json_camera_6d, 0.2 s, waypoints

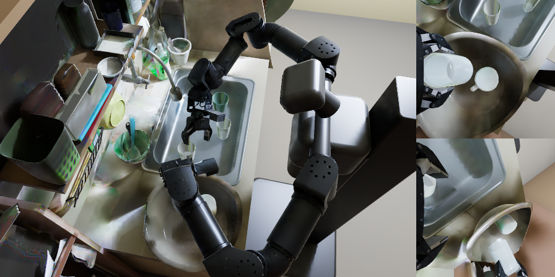R -49 30 1278, -8 96 27, -71 14 -69, 107. L -91 198 1085, 1 53 85, 33 80 -51, 69. Camera 1336, 0 -52 -85
{"right": {"position": [-0.049, 0.030, 1.278], "rotation": [0.703, 0.246, -0.668, -0.707, 0.136, -0.694], "gripper": 0.107}, "left": {"position": [-0.091, 0.198, 1.085], "rotation": [0.946, -0.278, 0.168, 0.325, 0.800, -0.505], "gripper": 0.069}}

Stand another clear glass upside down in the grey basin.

{"right": {"position": [-0.075, 0.040, 1.342], "rotation": [0.676, 0.446, -0.587, -0.735, 0.348, -0.582], "gripper": 0.107}, "left": {"position": [-0.091, 0.198, 1.085], "rotation": [0.946, -0.278, 0.169, 0.325, 0.799, -0.505], "gripper": 0.052}}
